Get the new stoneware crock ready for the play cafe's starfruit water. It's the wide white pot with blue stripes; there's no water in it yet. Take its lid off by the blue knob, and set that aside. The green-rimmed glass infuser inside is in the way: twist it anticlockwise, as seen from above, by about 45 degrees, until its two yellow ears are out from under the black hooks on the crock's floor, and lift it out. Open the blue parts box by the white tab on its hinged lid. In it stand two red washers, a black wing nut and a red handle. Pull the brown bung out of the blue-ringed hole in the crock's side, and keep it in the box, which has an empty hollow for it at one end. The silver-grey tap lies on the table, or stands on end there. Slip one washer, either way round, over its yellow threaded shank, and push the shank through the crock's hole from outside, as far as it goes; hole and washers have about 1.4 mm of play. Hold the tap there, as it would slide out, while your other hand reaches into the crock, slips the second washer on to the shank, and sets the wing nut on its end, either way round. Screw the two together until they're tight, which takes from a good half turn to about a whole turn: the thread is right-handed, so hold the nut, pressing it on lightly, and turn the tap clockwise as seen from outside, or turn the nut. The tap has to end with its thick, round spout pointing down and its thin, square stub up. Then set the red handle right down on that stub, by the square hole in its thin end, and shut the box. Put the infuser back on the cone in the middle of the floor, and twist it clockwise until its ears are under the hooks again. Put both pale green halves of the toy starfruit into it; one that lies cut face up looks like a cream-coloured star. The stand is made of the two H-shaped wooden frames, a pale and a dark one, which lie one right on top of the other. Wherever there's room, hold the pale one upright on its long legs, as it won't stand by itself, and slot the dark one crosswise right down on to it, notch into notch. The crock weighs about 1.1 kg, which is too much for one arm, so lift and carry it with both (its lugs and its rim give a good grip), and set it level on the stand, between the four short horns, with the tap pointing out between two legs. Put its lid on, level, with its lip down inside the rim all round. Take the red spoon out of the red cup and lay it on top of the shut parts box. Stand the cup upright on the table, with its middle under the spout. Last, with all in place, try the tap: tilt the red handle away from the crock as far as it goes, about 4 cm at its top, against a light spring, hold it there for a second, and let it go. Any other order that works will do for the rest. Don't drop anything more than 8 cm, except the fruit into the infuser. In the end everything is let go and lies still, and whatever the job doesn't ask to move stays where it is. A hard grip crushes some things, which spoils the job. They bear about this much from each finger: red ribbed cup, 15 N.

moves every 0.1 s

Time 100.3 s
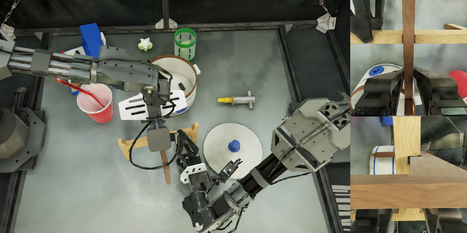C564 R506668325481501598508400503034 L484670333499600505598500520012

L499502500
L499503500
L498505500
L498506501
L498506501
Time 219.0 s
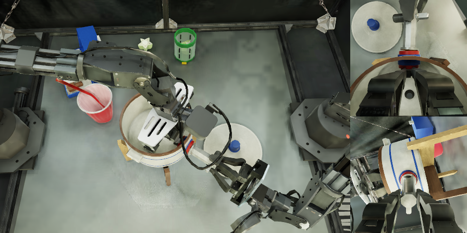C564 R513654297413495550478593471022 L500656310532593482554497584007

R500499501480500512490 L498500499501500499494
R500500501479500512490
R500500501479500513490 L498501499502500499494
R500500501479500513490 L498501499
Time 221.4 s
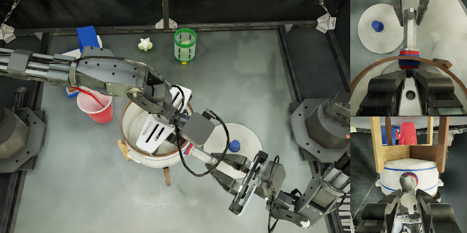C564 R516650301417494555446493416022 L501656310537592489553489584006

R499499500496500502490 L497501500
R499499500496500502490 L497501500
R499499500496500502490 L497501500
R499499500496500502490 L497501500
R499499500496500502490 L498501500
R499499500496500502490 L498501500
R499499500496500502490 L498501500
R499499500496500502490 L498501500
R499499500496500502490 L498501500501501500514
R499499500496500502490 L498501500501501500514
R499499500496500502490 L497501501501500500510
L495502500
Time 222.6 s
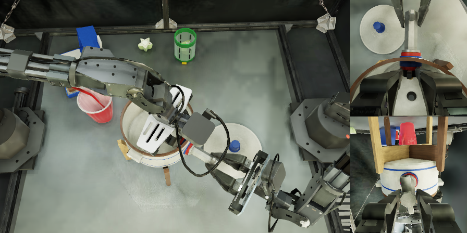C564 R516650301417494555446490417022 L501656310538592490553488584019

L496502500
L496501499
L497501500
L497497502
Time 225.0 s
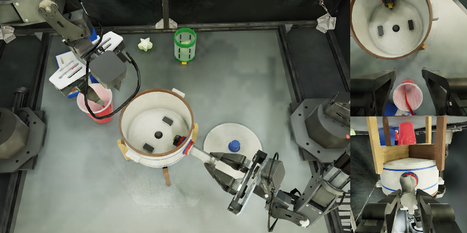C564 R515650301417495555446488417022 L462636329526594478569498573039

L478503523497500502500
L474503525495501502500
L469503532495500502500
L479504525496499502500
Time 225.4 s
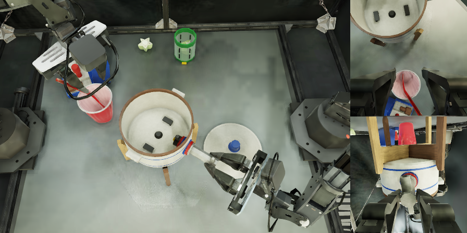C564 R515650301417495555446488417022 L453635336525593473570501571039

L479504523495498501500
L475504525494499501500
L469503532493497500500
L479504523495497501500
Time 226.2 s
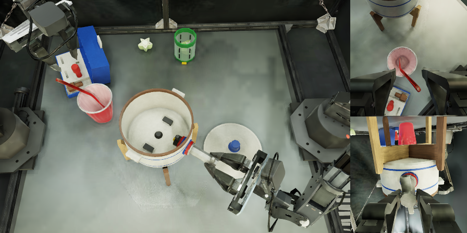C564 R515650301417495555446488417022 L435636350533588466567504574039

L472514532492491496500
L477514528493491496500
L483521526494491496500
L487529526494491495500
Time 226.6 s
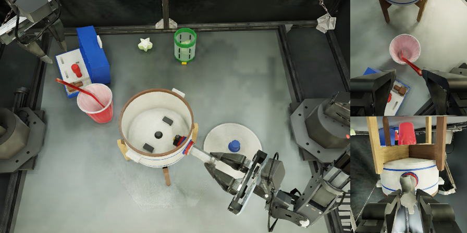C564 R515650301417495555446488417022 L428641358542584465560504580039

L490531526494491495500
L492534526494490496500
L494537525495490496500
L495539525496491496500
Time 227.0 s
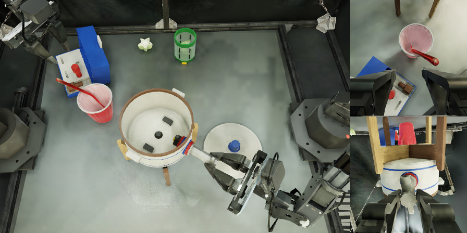C564 R515650301417495555446488417022 L426651366550580467553502585039

L496527518496493497500
L495527518496493497500
L494532520497493497500
L492537523497492497500
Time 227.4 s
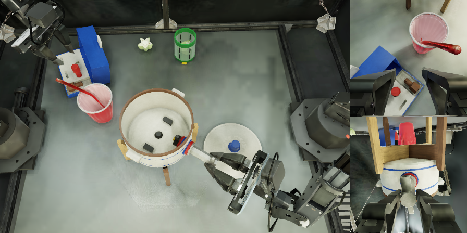C564 R515650301417495555446488417022 L425661373556578470547500588039

L493527516497494498500
L494524514497495498500
L495524513498495498500
L494524514498495498500
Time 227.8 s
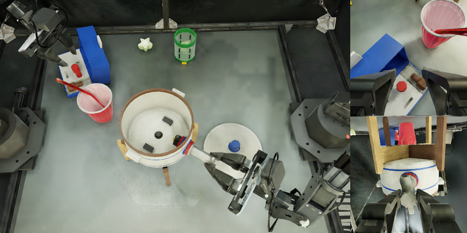C564 R515650301417495555446488417022 L424669378559576474542498591039

L494521511498496498500
L494518509497496499500
L495513506497497499500
L495512505498497499500
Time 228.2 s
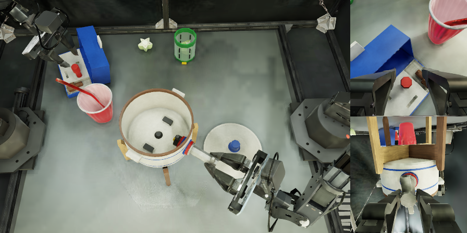C564 R515650301417495555446488417022 L423673380561576476540497592039

L495512505498498499500
L495512505497498499500
L495511505497497499500
L495511505498497499500
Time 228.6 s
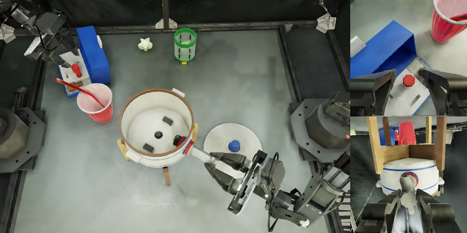C564 R515650301417495555446488417022 L423676382562575477539496592039

L495510504498498499500
L495508502497498500500
L495506501497498500500
L496504500497498500500
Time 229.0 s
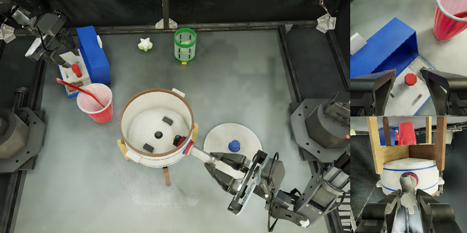C564 R515650301417495555446488417022 L423677383562575478538496592039

L496504500497499500500
L496504500497499500500
L496503500
L498502500
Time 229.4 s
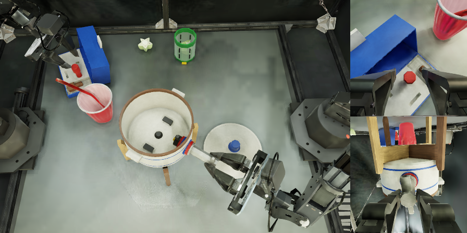C564 R515650301417495555446488417022 L422678383562575477537498593039

hold
hold
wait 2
R500500500500500500519 L500503500
R500499499500500500519 L500507500
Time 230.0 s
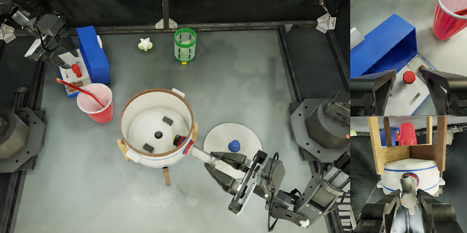C564 R516651301417495556445488417031 L422678382562575476538498593039

R503500498500499500515 L500513500
R505498495 L500517500
R512498492 L500519501
R515498490 L500518501
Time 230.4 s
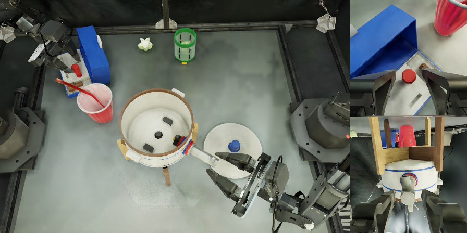C564 R518651299416496555446489417039 L422684382562575476538498593039

R512497492 L500512501
R511497494 L500508501
R509498496 L500505501
R509498496 L499504500
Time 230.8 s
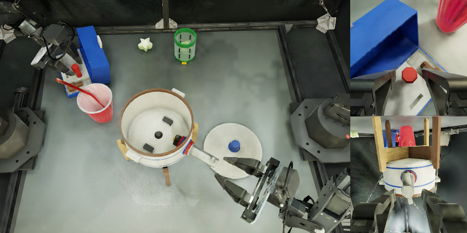C564 R522651296416496555446489417039 L422687382562575476538498593039

R508498496 L500503500
R506498496 L500503500
R506498496 L500502501
R506497496
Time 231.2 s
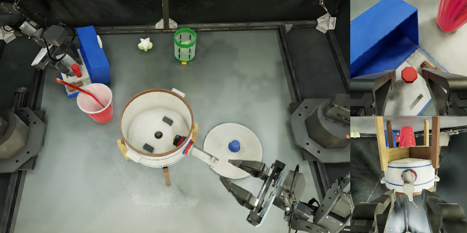C564 R525651295416496555446489417039 L422688382562575476537499593039

R505497497
R502497499
R500498500
R499497500
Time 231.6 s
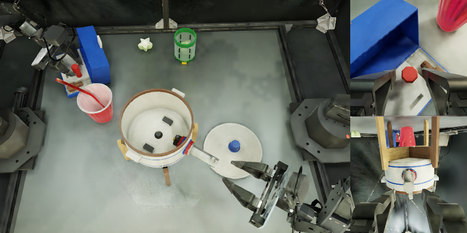C564 R526651294416496555446489417039 L422688382562575476537499593039

R499497500
R499497500
R499497500
R499498500
hold
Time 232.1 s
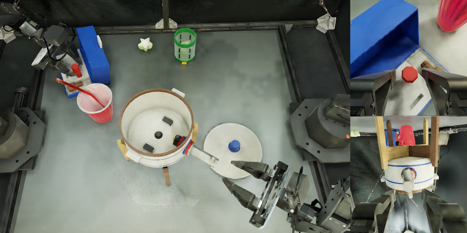C564 R526651294416495554446489416039 L422688383562575476537498593039

hold
hold
L500500500500500500461
L500500500499500500461
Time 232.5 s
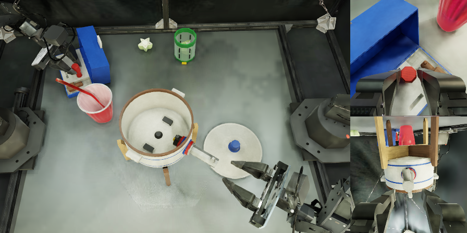C564 R526651294416495554446489416039 L422688383562575476537498593023

L500500500499500500476
L500500500500500500478
L500500500500500500478
L500500500500500500478
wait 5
R506500505500502497485 L500499500
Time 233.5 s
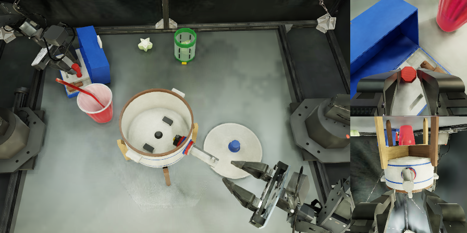C564 R526651295416495555446489417037 L422688382562575476537499593023

R513500509500503495485 L500497500
R523501517499505490491 L500495500
R531502522499506486500 L500492500
R525502516500504489500 L500493500
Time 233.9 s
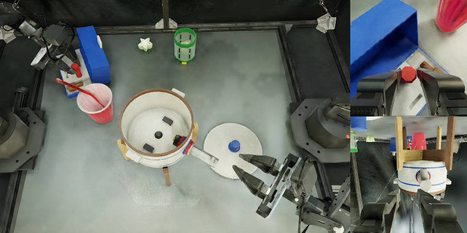C564 R532651301421505561439493421025 L422687382562575476537499593023

R521504521500506488500 L500490501
R521505529500509484500 L500487501
R515505536499512482500 L500481501
R507506539499514482500 L500477501
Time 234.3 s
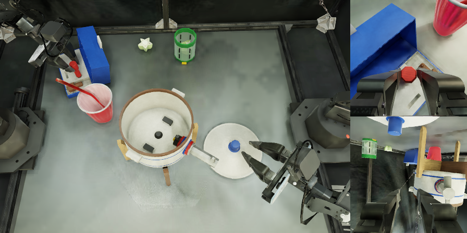C564 R537652311430519569431505428025 L422683382562574475537500593023

R501506541497515483500 L502474500
R500504541496515484500 L504471498501501501490
R499503537494514486500 L510469490501504504490
R498502534493514487500 L516468483501507506490
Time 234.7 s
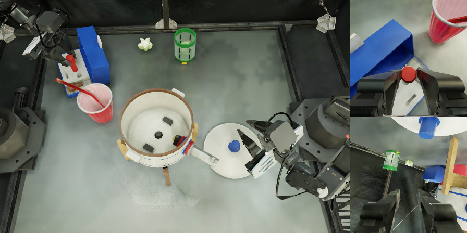C564 R537654326449534579420517442025 L423674380559576474538502593023

R497501523494510491500 L515475485501507505490
R497501519494508493500 L516476483501506505490
R497501519493508493500 L517473482502506507490
R496501522493509493500 L520470477503508508490
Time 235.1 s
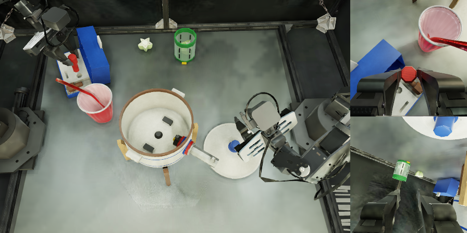C564 R536655334463544582416521450025 L428665373551580469544506590023

R497500516495507495500 L515478484503506505490
R496500515494506495500 L514478484503506504490
R496500518493507494500 L516475483503505505490
R496500524492509494500 L520470477504506506490
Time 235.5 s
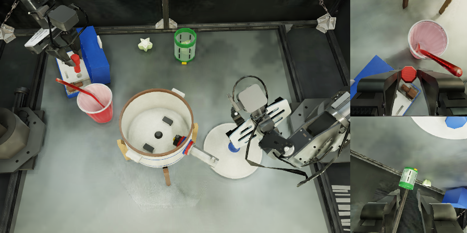C564 R535656342474552581413525457025 L433658367543584468549509587022

R496500517494506496500 L516477483504505504490
R495499517494506497500 L515477483504505504490
R495500520492506496500 L516474482505504505490
R494499526491509495500 L520470476506505506490
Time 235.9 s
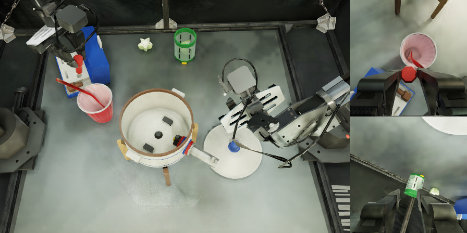C564 R535656350485560579411527462025 L438650360534588468552510585022

R495499519493506497500 L516477482505504503490
R494499520493505498500 L515477483505503502490
R492499524492505498500 L516473483505501503490
R492499532490508497500 L520469476506502504490
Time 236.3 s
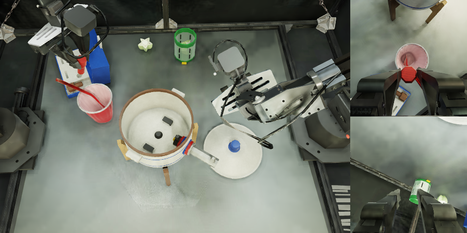C564 R534657359494568574410528467025 L443642353528592471553510584022

R493499523493506499500 L516477482505502502490
R491502523492505500500 L516478483505501502490
R487504526491504501500 L518475482506499502490
R486505535490505501500 L521471475507499502490
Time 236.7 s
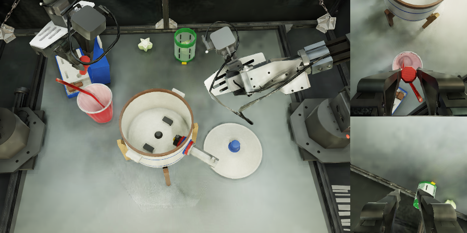C564 R532657368500575566408526471025 L448634347523594476552508585022

R490504526493504501500 L516479481505500501490
R487505526493502502500 L518483483505499500490
R483506528492501503500 L522483483505496499490
R482507537492503504500 L526481476506496499490
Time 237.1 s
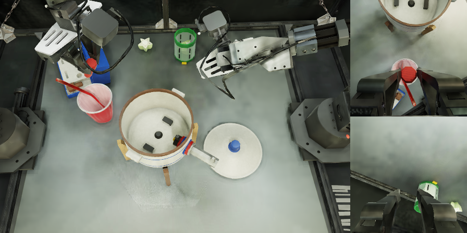C564 R528660378502581559406522473025 L454629341522596482549505587022

R487505527494502504500 L520485481505498498490
R485505527495500505500 L523491482505497497490
R482505530495499505500 L529494482505494496490
R481506538494500506500 L534495477505493496490
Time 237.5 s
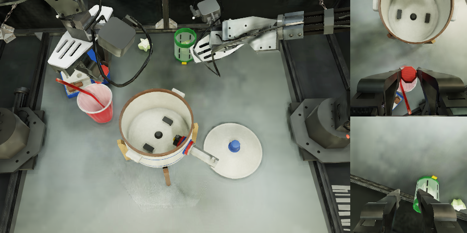C564 R524662389499585553405516473025 L462627334523597488543501590022

R486504528496500505500 L526495482503496496490
R485503528497499506500 L527496482503494495490
R482504531497497507500 L532497481503491493490
R481505538497497508500 L538498476504491492490
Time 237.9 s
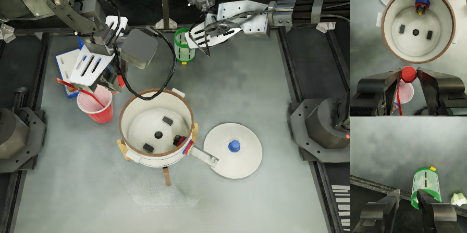C564 R520664399493587548405509471025 L472628328527596494534496594023

R486503530498499506500 L528497481503495494490
R487501527499499506500 L528496482502494493490
R484501527500497506500 L532497481502491491490
R483503533500497507500 L537497477502490490490
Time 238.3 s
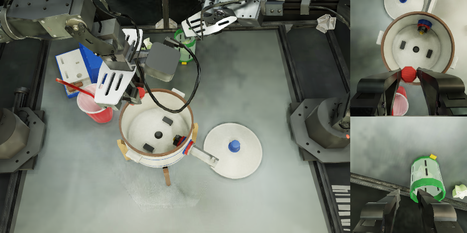C564 R516666409488588546405503470025 L482629322532595499524493597023

R488501525500498506500 L527496481502494492490
R489499519500498505500 L528495481501493491490
R489498515501498504500 L532494480500491490490
R489499516501498504500 L537495476500489489490
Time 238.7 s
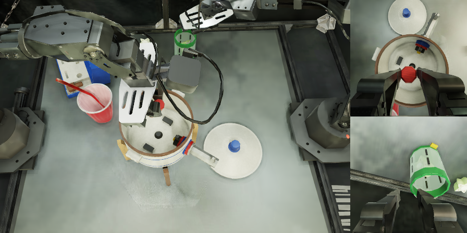C564 R514667415484588546405499469025 L493631316538592504512490599023

R492498512501499503500 L525494481501494491490
R493497508501499503500 L526493481500494490490
R494497504 L531492480499491488490
R494497503 L535493478498490487490
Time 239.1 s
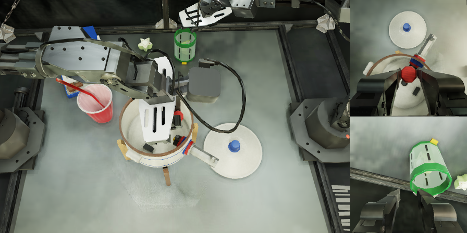C564 R513667417483587546405498468025 L503632311545589509500490600023

R495497503 L536493475498490486490
R496497503 L538493474497490486490
R496497502 L534492477497491487490
R497498501 L529493480497493488490
